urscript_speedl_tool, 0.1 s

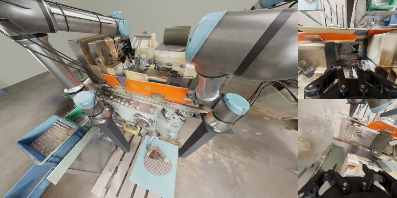R 550 148 671, 4 88 47, -100 1 7, 88. L -190 292 872, 8 98 20, -93 0 38, 42. Camera 881, -3 71 70, 100 4 0

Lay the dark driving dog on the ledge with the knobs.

speedl(in_tool([0.000, 0.000, 0.000, 0.00, 0.00, 0.00]), a=5) # right
rq_move(0) # right
speedl(in_tool([0.061, -0.030, 0.211, 0.16, 0.39, -0.13]), a=5) # left
rq_move(134) # left
